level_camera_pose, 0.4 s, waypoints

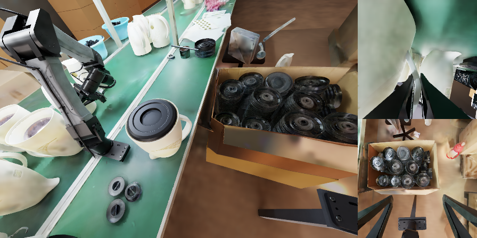R 516 119 224, 14 88 46, 95 1 -30, 98. L -538 343 394, -64 46 -62, 77 32 -56, 14. Camera 441, -13 79 59, 99 17 0
R629530306514588546595501470098 L365586348436546438577532444014

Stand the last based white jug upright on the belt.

L365587350437547438578535448038
